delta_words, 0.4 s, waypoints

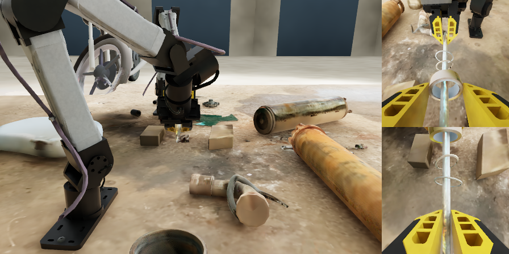R -31 229 771, -3 77 64, 100 2 3, 10. L -36 202 911, 1 52 -85, -100 -1 -2, 47. Camera 330, 0 28 96, 100 0 0

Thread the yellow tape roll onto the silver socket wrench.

R close 10 L up 15 away 11 tipaway 0 open 19
